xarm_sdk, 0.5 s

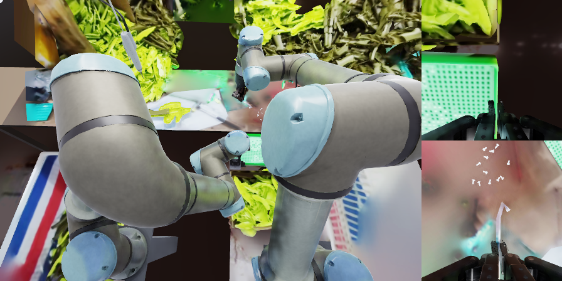R 637 -80 43, 0 0 -100, -83 55 0, 5. L 433 -63 -60, 35 -4 -94, -2 100 -5, 5. Camera 70 -2 763, 43 5 -90, 7 -100 -3
right.set_servo_cartesian([636.8, -80.5, 42.7, -179.8, -0.1, -123.7])
right.set_gripper_position(46)
left.set_servo_cartesian([433.5, -62.8, -60.2, -177.1, 20.2, -177.8])
left.set_gripper_position(45)

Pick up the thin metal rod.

right.set_servo_cartesian([649.8, -137.8, 44.5, -180.1, -0.3, -99.8])
right.set_gripper_position(1)
left.set_servo_cartesian([433.5, -62.9, -60.0, -177.1, 20.2, -177.8])
left.set_gripper_position(0)
